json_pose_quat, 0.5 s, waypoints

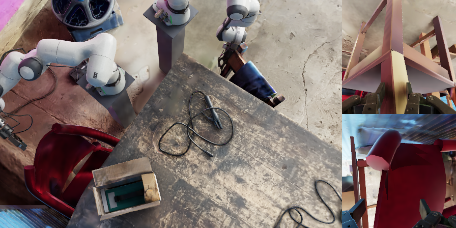R -135 -855 -75, 91 -1 -43, -43 1 -91, 88. L 375 329 -388, 33 -68 -65, 90 44 -1, 38. Camera 671 -555 2015, -15 18 -97, 75 66 0
{"right": {"position": [-0.135, -0.855, -0.075], "rotation": [0.378, -0.592, 0.601, -0.380], "gripper": 0.088}, "left": {"position": [0.375, 0.329, -0.388], "rotation": [0.353, 0.478, 0.772, -0.224], "gripper": 0.038}}

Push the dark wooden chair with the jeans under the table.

{"right": {"position": [-0.134, -0.855, -0.076], "rotation": [0.379, -0.591, 0.601, -0.381]}, "left": {"position": [0.379, 0.296, -0.385], "rotation": [0.367, 0.479, 0.762, -0.235]}}
